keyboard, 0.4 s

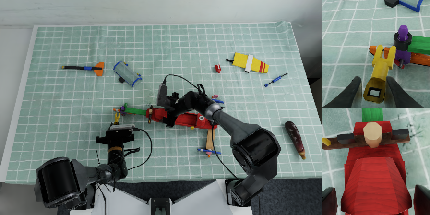R 12 859 300, -48 87 9, 18 0 98, 66. L -187 863 248, -16 49 86, 98 13 11, 19. Camera 928, 0 93 36, 100 0 0

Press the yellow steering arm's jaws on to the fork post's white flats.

L> d4 f1 w9 x13
